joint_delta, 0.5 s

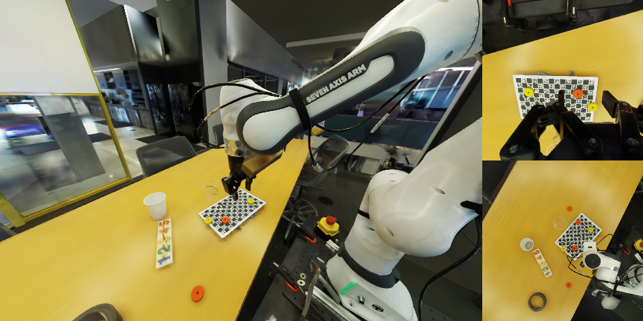R joints 4 -24 20 -146 1 121 24, 373 147 237, 0 -11 -99, 5 99 -11, 57. Camera 108 454 556, 60 -67 -43, -74 -67 3

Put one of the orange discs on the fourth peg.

R446750490549452704539501
